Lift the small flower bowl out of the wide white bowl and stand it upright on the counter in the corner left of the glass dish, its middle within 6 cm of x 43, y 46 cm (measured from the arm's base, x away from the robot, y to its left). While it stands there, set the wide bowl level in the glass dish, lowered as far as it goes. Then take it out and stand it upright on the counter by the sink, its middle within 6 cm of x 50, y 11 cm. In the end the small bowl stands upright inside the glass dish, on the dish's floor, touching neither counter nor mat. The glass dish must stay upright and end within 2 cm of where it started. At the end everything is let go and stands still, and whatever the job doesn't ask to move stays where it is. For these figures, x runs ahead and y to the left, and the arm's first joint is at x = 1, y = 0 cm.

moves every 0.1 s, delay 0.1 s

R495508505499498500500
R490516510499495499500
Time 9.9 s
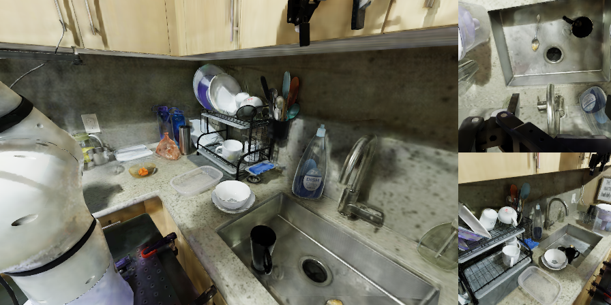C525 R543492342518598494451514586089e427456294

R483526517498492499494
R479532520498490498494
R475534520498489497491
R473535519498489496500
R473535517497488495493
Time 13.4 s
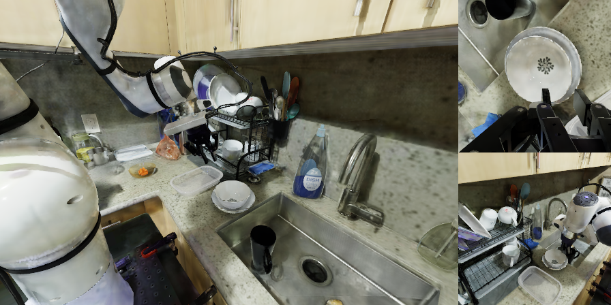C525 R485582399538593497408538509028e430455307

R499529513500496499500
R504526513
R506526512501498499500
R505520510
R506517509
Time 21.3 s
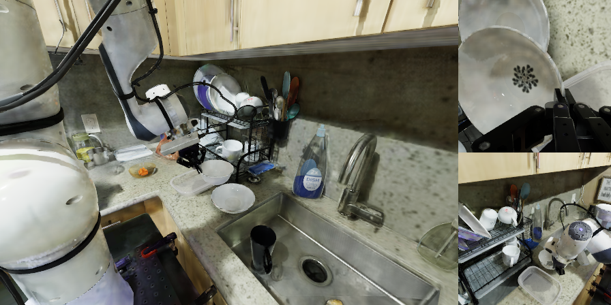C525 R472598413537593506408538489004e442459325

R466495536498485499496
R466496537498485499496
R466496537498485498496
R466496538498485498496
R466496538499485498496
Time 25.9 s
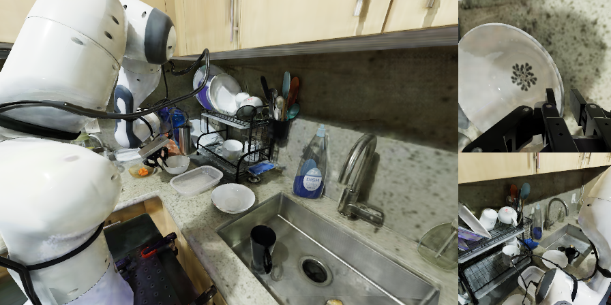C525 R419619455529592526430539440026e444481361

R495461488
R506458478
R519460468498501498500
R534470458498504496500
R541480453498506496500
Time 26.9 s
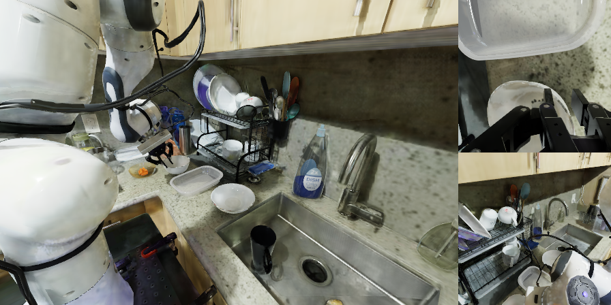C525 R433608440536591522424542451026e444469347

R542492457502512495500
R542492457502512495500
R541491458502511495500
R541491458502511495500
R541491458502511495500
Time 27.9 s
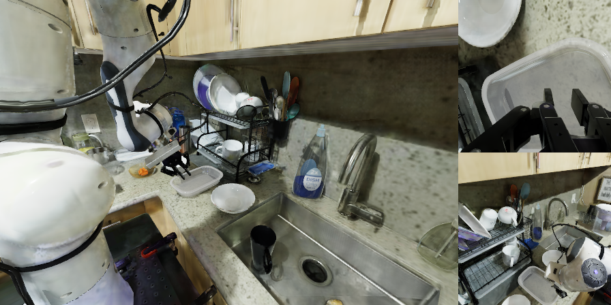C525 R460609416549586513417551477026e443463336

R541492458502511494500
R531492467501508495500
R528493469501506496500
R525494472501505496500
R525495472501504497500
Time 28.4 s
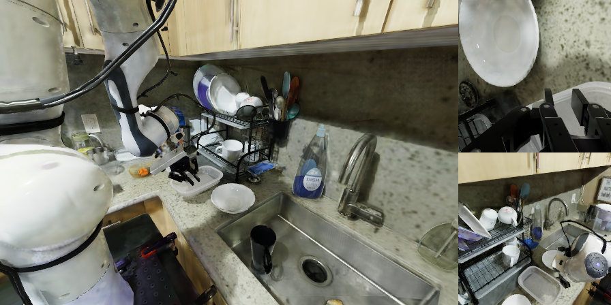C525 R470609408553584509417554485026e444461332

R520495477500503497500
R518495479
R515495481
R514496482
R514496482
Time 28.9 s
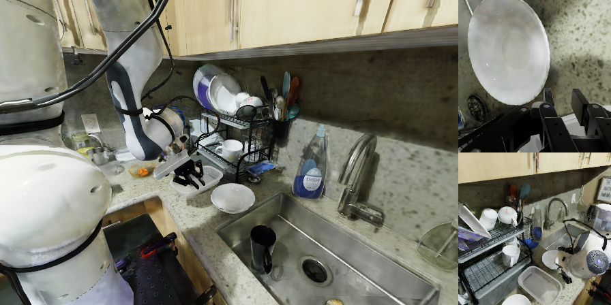C525 R475610403555583508418556488026e445461331

R513495483
R513495484
R513495484
R512495485
R510494487
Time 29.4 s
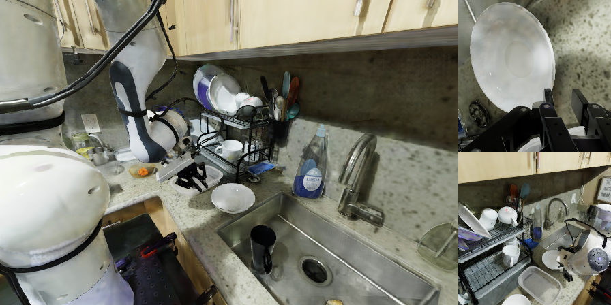C525 R479611400555583508418556488026e446461330

R507493489
R506493490
R505492490
R505493490
R504493492
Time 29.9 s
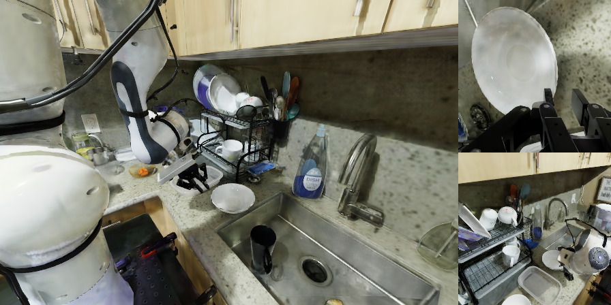C525 R480611398556583508418556488026e445461330

R502494495
R500496498
R499499500
hold
hold
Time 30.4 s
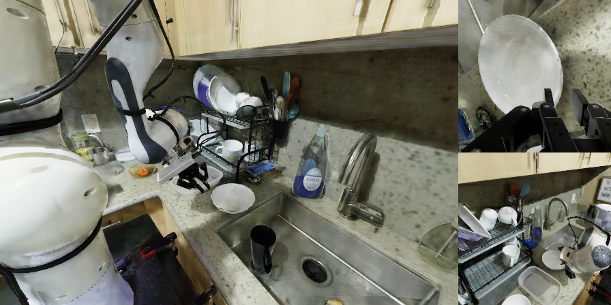C525 R480609397556582508419557489026e444460327

R500502501
R501502501
R501502501
R501502501
R500502501
R500502501
R500502501
R503508501
R505513502
R509522502
R512528503
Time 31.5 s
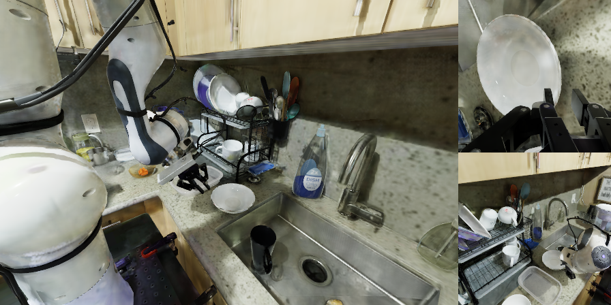C525 R481610396556582508419557487026e445460328

R513530503501503500500
R511523503501503500500
R511520504501503500500
R511516505502503499500
R511513504502503499500
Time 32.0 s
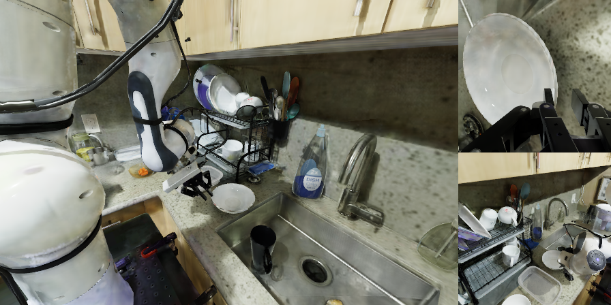C525 R484619397555583508418556486026e452464336

R511512503502503499500
R511511502501503499500
R511511502501503499500
R510510502501502498500
R510510502502502498500
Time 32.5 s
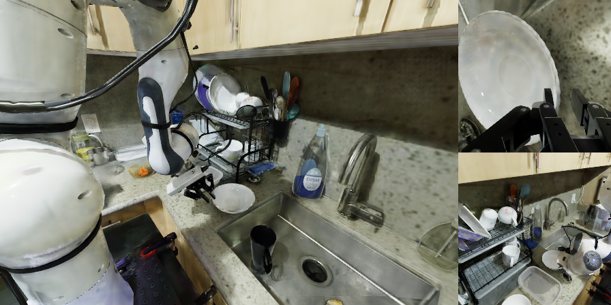C525 R486622397555583508418555486026e455466339

R508507501502502498500
R507505501501503498500
R506503501501503498500
R505501501501502498500
R504501500501502499500
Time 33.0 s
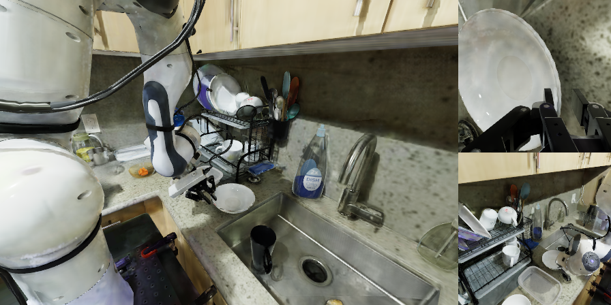C525 R487624398555583508418556487026e456468340

R504501500501502499500
R504501500
R503501500
R501500501
hold
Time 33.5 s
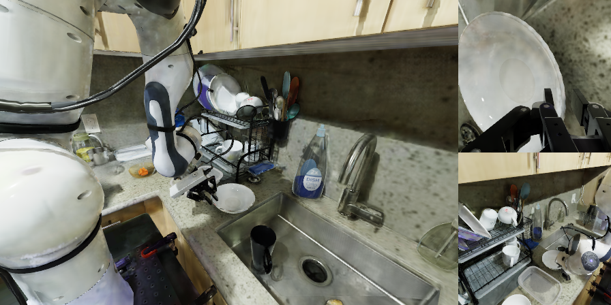C525 R489624397556583507418556489026e456468341

R498500501
R499499501
hold
hold
hold
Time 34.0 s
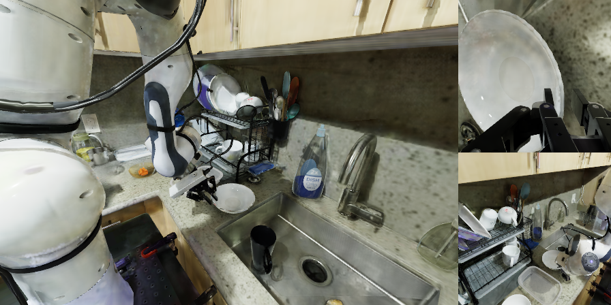C525 R488624398556583508418556489026e456468341

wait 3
R500500500500500500474
R500500500500500500474
R500500500500500500476
R500500500500500500486
R499500500500500500494
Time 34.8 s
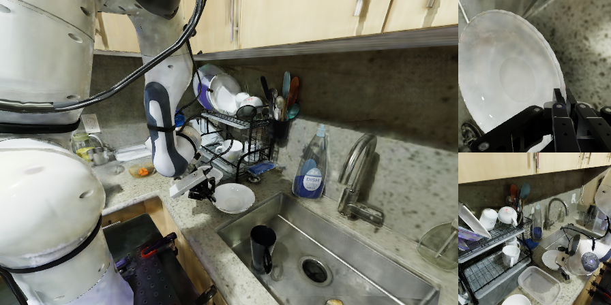C525 R489624398556582508418557489006e456468341

R499500499500500500495
R499500499500500500495
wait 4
R499495499
R499489499
R499474499
R499459499
R495443502
R492432505
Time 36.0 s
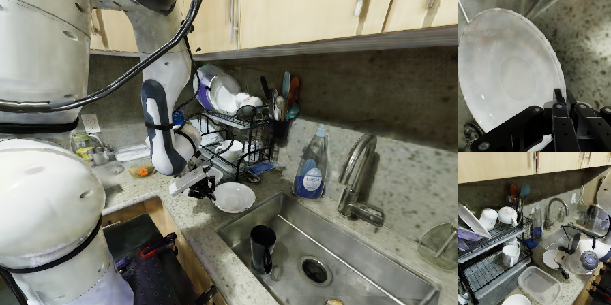C525 R488621398556583506418556490006e454466338

R482437511501496499495
R474448515501495499495
R466465519501494499495
R463478521500494499495
R464486523499495499495
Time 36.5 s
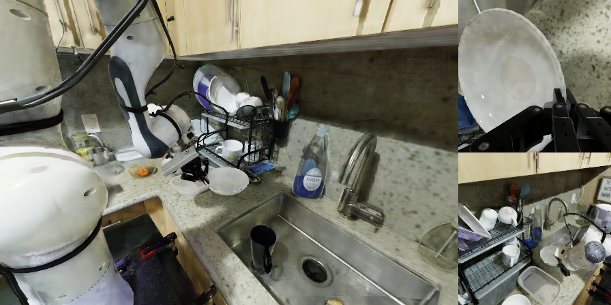C525 R480606404555583510418556488006e444460328

R466489525499495498495
R467490529499495498495
R467491532499496499495
R466494534498496499495
R466495535498496499495
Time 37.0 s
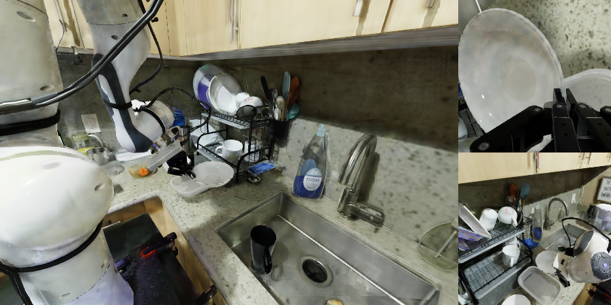C525 R464603412555582514419557483006e441460330

R476497527498497499495
R478497525498497500495
R480497522498498500495
R481496522
R485495518
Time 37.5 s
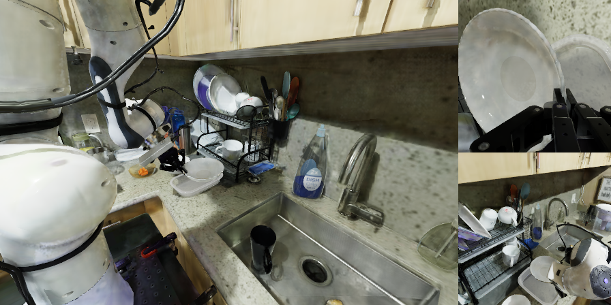C525 R455604420555582516420557480006e440462335

R487495517498498499495
R489495515
R489495514
R490494513498498500495
R490494513
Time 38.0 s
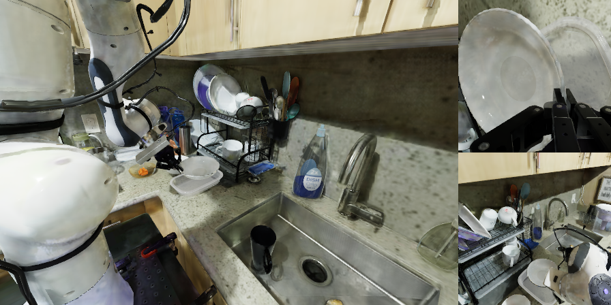C525 R450604424554582516420557479006e440463338

R491494512
R492494512
R492494511
R494494509
R496494508
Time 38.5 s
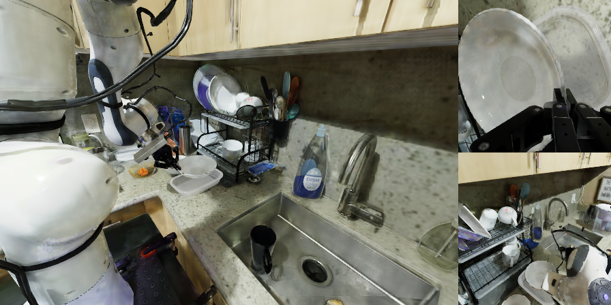C525 R447604426554582517420557478006e440464339

R498494506
R499494505
R499494505
R499494505
R499494505
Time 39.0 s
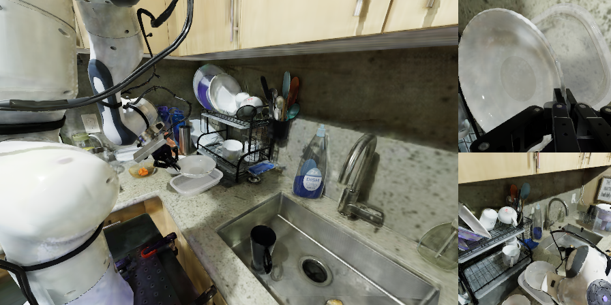C525 R447603426554583516421556478006e440464340

R499496504
R500498502
hold
hold
hold
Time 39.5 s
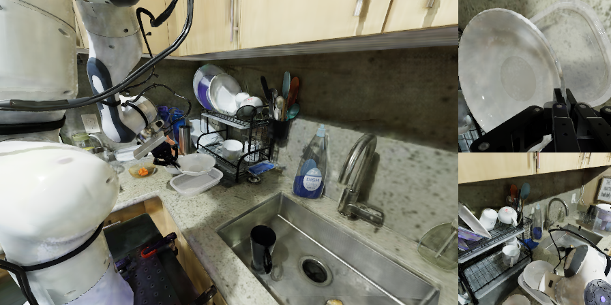C525 R446603427554583515421556477006e440465340

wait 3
R501505500
R502510501
R503519502500499499495
R504524504
R504526506
R504520506
R503517506502501499495
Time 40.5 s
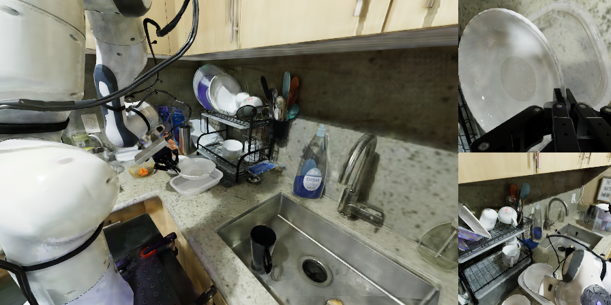C525 R447609427554583514421556474006e442467344

R503514506
R503512505
R502512505
R502512504
R502512504
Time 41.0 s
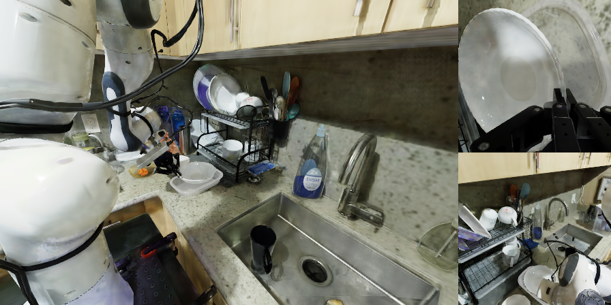C525 R447613427554583513421556475006e443470348

R502511504
R501509504
R501506503
R501504502
R502503501
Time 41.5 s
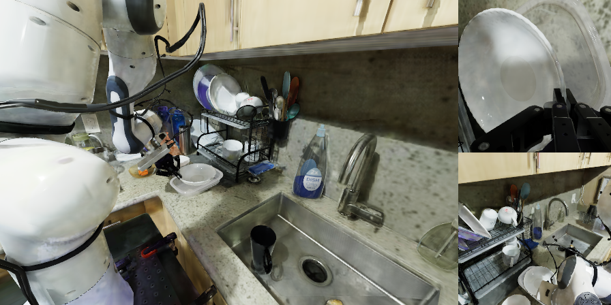C525 R447616428554583514421556474006e444472350

R502503501
R502503501
R501503501
R501502500
hold
